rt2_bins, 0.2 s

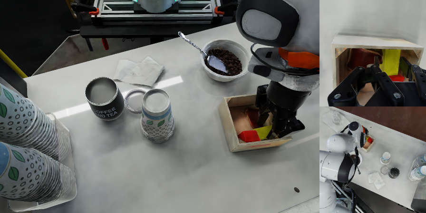R 554 286 40, 25 5 -97, 94 21 25, 40. Camera 745 21 532, -46 -1 -89, 0 100 -2

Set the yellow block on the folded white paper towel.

0 128 128 128 128 128 128 133
